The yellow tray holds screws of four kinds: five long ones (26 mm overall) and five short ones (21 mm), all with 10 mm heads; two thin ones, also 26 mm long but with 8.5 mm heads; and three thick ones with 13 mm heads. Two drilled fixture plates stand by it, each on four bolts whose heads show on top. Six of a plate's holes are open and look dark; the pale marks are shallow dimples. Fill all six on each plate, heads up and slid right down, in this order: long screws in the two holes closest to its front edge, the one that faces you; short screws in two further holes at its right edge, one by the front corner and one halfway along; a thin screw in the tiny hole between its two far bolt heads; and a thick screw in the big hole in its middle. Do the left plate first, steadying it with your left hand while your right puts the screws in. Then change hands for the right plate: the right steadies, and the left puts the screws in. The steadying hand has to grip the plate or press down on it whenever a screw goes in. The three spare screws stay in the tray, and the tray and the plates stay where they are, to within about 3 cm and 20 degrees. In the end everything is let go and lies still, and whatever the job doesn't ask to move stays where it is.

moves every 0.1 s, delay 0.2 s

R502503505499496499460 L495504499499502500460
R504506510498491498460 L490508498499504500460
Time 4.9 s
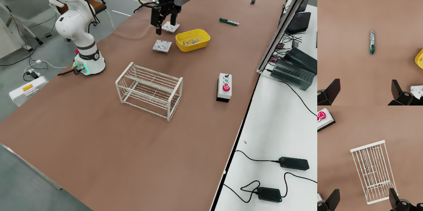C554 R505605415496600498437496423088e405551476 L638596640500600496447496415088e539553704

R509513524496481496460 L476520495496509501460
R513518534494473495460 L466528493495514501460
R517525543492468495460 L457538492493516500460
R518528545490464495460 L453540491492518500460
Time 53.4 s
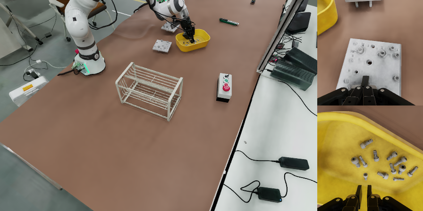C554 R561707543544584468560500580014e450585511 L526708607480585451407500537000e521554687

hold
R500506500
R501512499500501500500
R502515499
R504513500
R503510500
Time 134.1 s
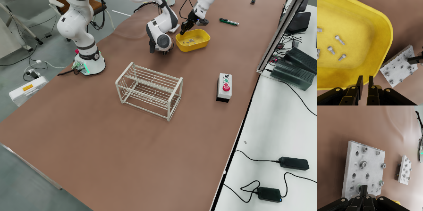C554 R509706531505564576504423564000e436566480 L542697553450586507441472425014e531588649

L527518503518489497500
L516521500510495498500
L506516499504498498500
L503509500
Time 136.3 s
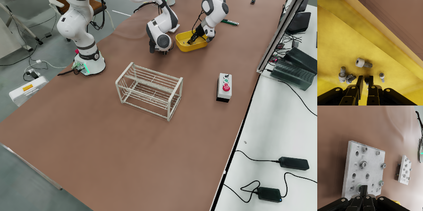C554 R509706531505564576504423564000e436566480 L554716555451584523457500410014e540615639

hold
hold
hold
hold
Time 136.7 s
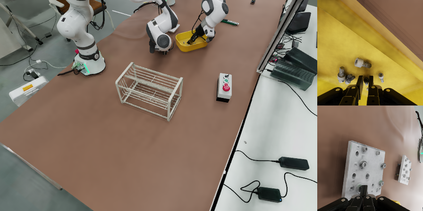C554 R509706531505564576504423564000e436566480 L554716555451584523457500410014e540615639

L500501500500499500486
L500501500501499500486
L500501500500500500490
L500500500500500500492
L500494500500500500492
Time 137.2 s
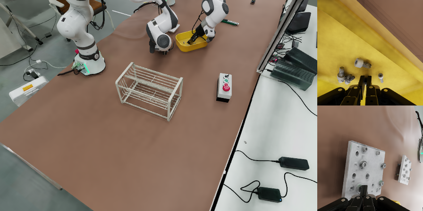C554 R509706531505564576504423564000e436566480 L554716554450584523458500409008e540615640

L499487500500500500492
L491472498496502498492
L483462497492503495492
L471463495484506490492
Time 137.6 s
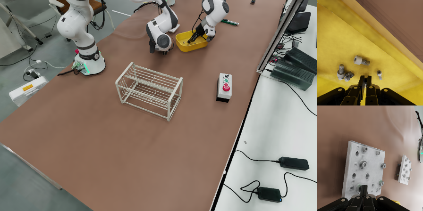C554 R509706531505564576504423564000e436566480 L553711553451584521457497410008e537608641

L465471495479509487492
L460482495475510484492
L459484494474511482492
L458489493473511479492
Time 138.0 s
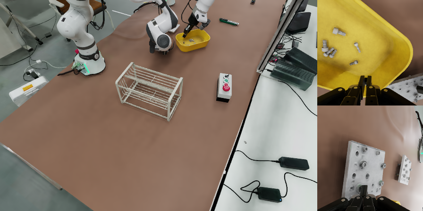C554 R509706531505564576504423564000e436566480 L539697548468595499444481420008e521584650

L458491492474512478492
L458496491475512476492
L459498489476511475492
L460501489478510475492
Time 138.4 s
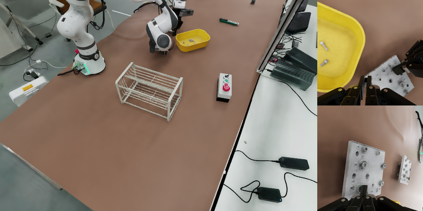C554 R509706531505564576504423564000e436566480 L520693543496593464423475442008e503572662

L461504489480509475492e436527503
L466508488483507477492
L469510488485505479492
L479514491490502486492
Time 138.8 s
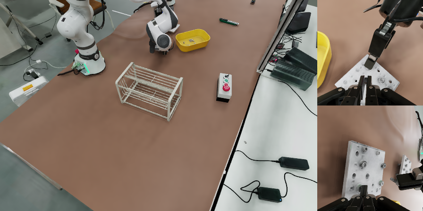C554 R509706531505564576504423564000e436566480 L502695539519575437408491461008e481580666

L485515492494500492492
L498510495498500497492
L502503495
L501501499
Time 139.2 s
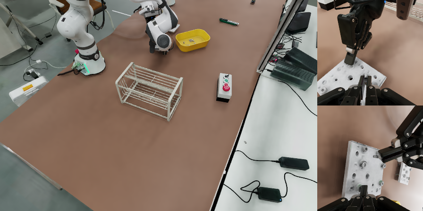C554 R509706531505564576504423564000e436566480 L494702536528565429406501465008e462596668

hold
hold
L501498498
L501498498
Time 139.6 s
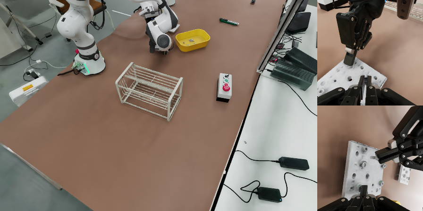C554 R509706531505564576504423564000e436566480 L495702536527565429406501465008e462598668

hold
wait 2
R498502499 L496502493
R498503499 L492505485
R497504498 L492507484
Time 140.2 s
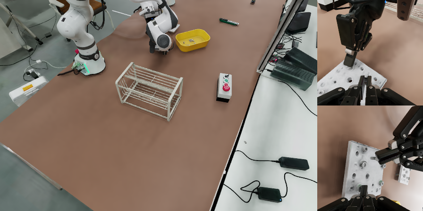C554 R509706531505564576504423564000e436566480 L494702535527565429406501465008e462599667

R497505498 L496507489500499500492
R496506498 L499504497
R496507497 L498504500
R496507497 L501503501
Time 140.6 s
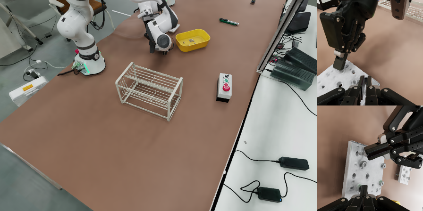C554 R509706531505564577504423564000e436566480 L492704531528566430407501464008e461602666

R496507497 L504503501
R496507497 L501502500
R496507497 L497502500
R496507497 L498502499
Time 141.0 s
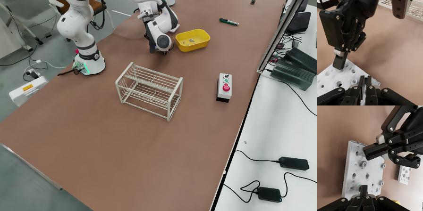C554 R509706531505564577504423564000e437566480 L492705531528565430407501464008e461603666

R496507497 L503502499
R496507497 L502503499
R496507497 L497503499
R496507497 L498503499
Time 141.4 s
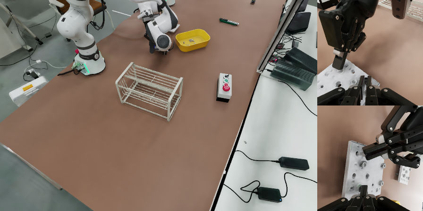C554 R509706531505564577504423564000e437566480 L493705531528565430407501464008e461603666

R496507497 L503503500
R496507497 L501501499
R496507497 L498501499
R496507497 L499502499
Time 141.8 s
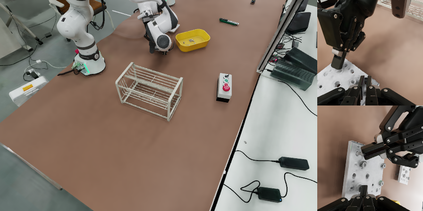C554 R509706531505564577504423564000e437566480 L492706531528565430407501464008e461604666

R496507497 L501503500
R496507497 L502502500
R496507497
R496507497
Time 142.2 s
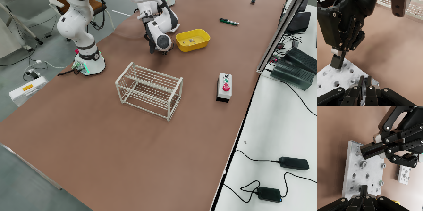C554 R509706531505564577504423564000e437566480 L492706531528566430407501464008e460604665

R496507497
R496507497
R496507497
R496507497
R496507497
R496507497
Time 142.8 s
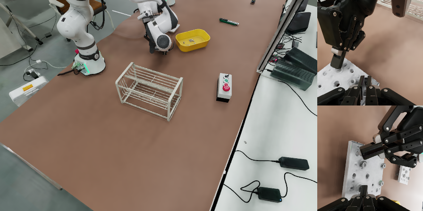C554 R509706531505564577504423564000e437566480 L492706530528565430407501464008e461604665

R496507497
R496507497
R496507497
R496507497
R496507497 L500500500500500500514
R496507498 L500501500500500500506
R496507498 L500500500500500500505
R496507498
R496507498 L500494504
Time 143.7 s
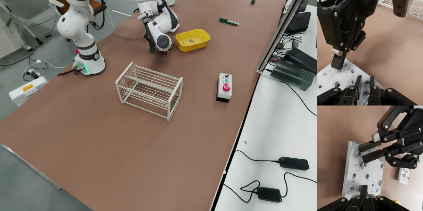C554 R509706531505564577504423564000e437566480 L492706530528565430407501464013e461604665

R496507498 L501488507502500500500
R496507498 L514480515512502500500
R496507498 L526478521521504501500
R497504499 L542477522530507503500
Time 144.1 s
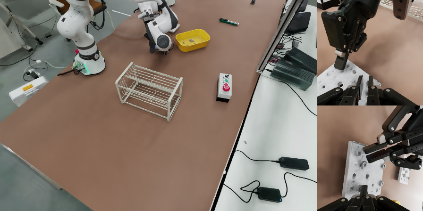C554 R509706531505564577504423564000e437566480 L494703533528569433406504465013e467596666

R499501500 L547484521535510504500
L545492518535511505500
L541495515534511506500
L540502515533511507500
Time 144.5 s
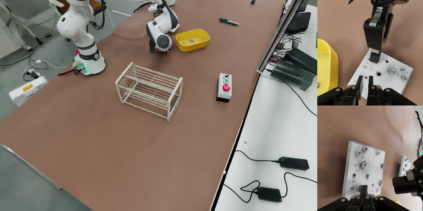C554 R509706531505564576504423564000e436566480 L514695543517594471403512481013e488578662

L541501514532511508500
L542504511530510510500
L539507511528509510500
L532512507523507508500
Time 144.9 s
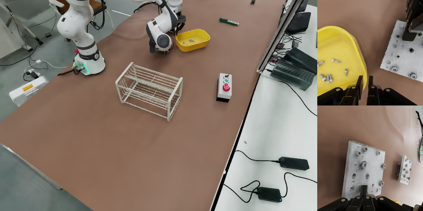C554 R509706531505564576504423564000e436566480 L533696551504599515400504502013e506586651

L526513505518505507500
L517515503511504504500
L513518502506502502500
L505513500
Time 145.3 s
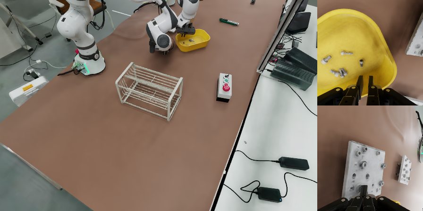C554 R509706531505564576504423564000e436566480 L545703555496591542401491510013e519606639

L500507501
hold
hold
hold
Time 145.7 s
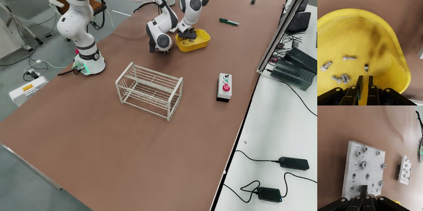C554 R509706531505564576504423564000e436566480 L546707555496590543401491511013e522614637

hold
hold
hold
hold
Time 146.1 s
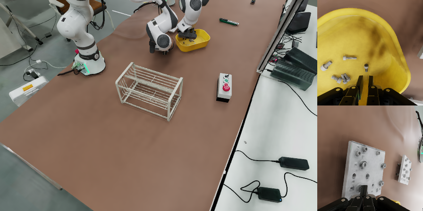C554 R509706531505564576504423564000e436566480 L546707555496590543401491510013e522614637

hold
L500505499
L500512499500502500500
L500516498
L501514498
L501509498
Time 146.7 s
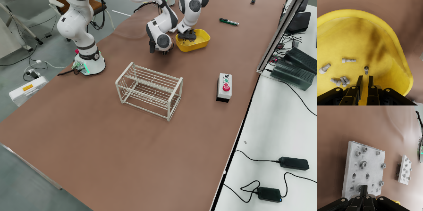C554 R509706531505564576504423564000e436566480 L546711555497590543401491512014e522615636

L500508499
L499508499
L498507499
L499504499
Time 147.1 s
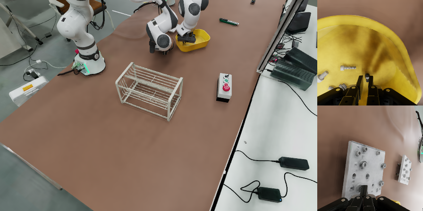C554 R509706531505564576504423564000e436566480 L546715555498590543401491512014e522618636

L499503499
hold
hold
hold
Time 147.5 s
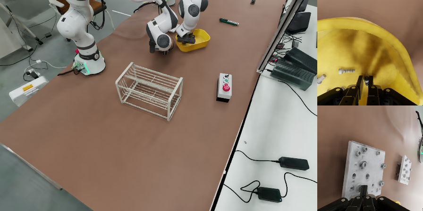C554 R509706531505564576504423564000e436566480 L546716555498590543401491512014e522618636

hold
hold
hold
hold
hold
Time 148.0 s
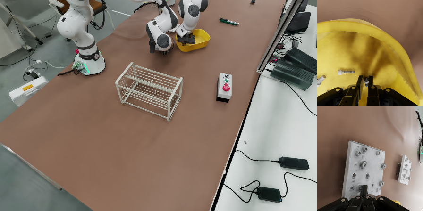C554 R509706531505564576504423564000e436566480 L546716554497590543401491512014e523619636

L500500500500500500486
L500500500500500500486
L500500500500500500490
L500500500500500500492
L500492500500500500492
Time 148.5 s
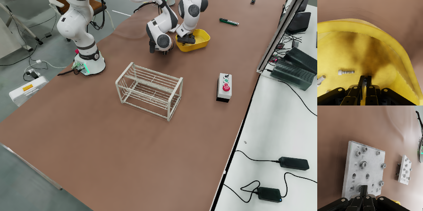C554 R509706531505564576504423564000e436566480 L546716554497590543401491512008e523619636

L499485500500500500492
L493467498497499494492
L488455496495497487492
L475457493488494474492
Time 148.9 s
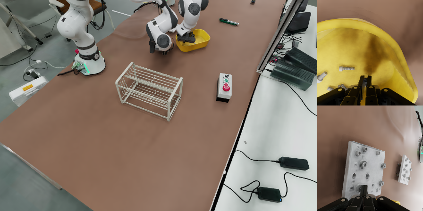C554 R509706531505564576504423564000e436566480 L546710553498591542401493511008e518613638

L470468491482490465492
L465485491475489464492
L466490492471488468492
L471495489464489476492e448478538
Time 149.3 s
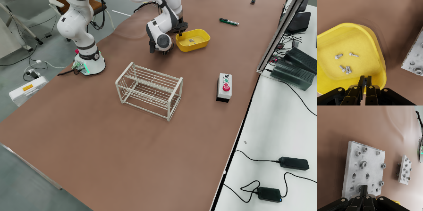C554 R509706531505564576504423564000e436566480 L532694548536591520408538492008e497595647

L470498488460490481492e451488538
L468503489457493491492
L466506488454494496492
L469511489456497502492
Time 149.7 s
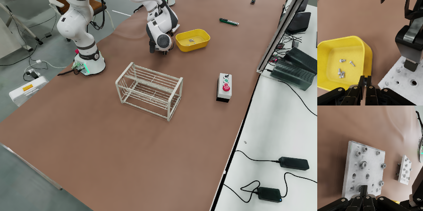C554 R509706531505564576504423564000e436566480 L518693541559578479424545452008e473592662

L473513489460499504492
L480515491471501505492
L486515494481501503492
L492509496491500502492
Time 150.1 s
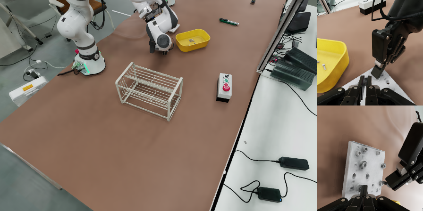C554 R509706531505564576504423564000e436566480 L505699537556558441425507435008e454605674

L497504497
hold
hold
hold
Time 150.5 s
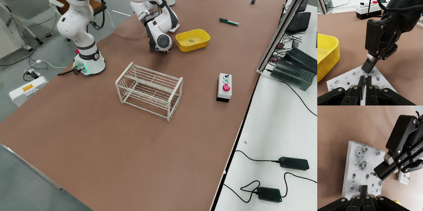C554 R509706531505564576504423564000e436566480 L503702535555554436424500434008e449615677

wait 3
R498502499 L500501495
R498503499 L499503489
R497504499 L498504483
R497505498 L498505481
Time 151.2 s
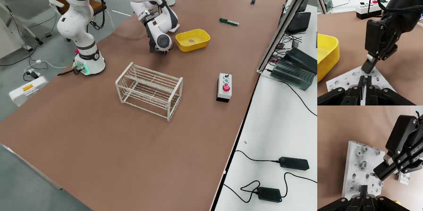C554 R509706531505564576504423564000e436566480 L503702534555554437425500434008e450616675

R496506498 L498504485
R496507497 L498504489
R496507497 L498504496
R496507498 L498505500
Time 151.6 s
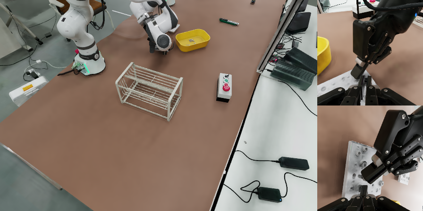C554 R509706531505564577504423564000e436566480 L502704528555554437424500434008e452618671

R496507498 L501504502
R496507497 L504502501
R496507497 L501502500
R496507498 L497502499
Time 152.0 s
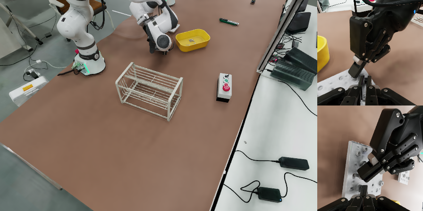C554 R509706531505564577504423564000e437566480 L502705528556554437425501434008e452619671

R496507498 L499502499
R496507497 L503502500
R496507497 L502503499
R496507498 L498503498
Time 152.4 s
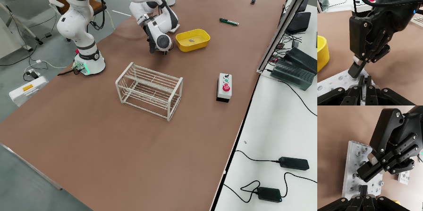C554 R509706531505564577504423564000e437566480 L502705528556554437424501434008e452619671

R496507498 L499503498
R496507498 L503503499
R496507497 L501501498
R496507497 L497501498
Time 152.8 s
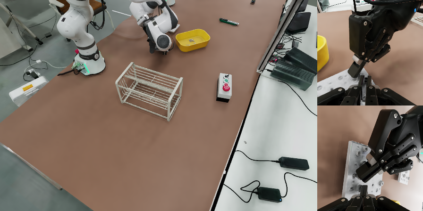C554 R509706531505564577504423564000e437566480 L502705528556554437424501434008e452619670

R496507498 L499502499
R496507497 L501503500
R496507497 L502502500
R496507497
